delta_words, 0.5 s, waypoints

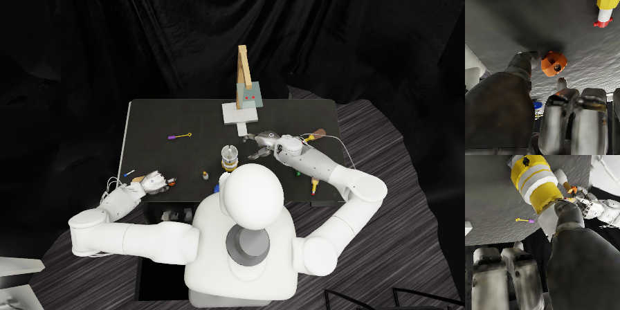R 88 1102 436, -54 83 -12, 26 3 -97, 75, tips -52 -59 203, -49 -145 202, -17 -80 100, 3 -81 93, 21 -87 83. L -305 1247 308, 28 92 27, 67 -39 63, 43, tips -38 77 200, -37 130 200, -13 80 100, 8 81 93, 26 87 83. Camera 1275, 1 94 35, 100 -1 0

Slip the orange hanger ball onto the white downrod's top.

R tipaway 0 open 3t500500500i500500500 L down 12 away 4 tipaway 0 close 19t504508498i503492498r500500500
